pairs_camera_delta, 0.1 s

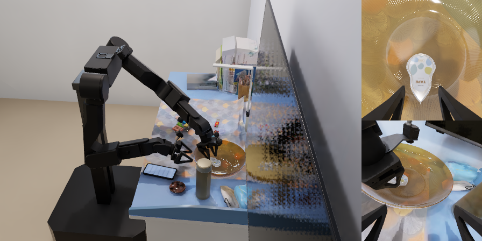R 46 174 1722, 94 33 12, 0 32 -95, 99. L 162 188 1816, 30 92 24, -73 39 -56, 48. Camera 1217, 0 -83 -56

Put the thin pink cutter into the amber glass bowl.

R: position x=+0 y=+0 z=+0 | L: position x=-3 y=-41 z=-23 rotation rx=-0.5 ry=+2.2 rz=+1.0 grip=+25
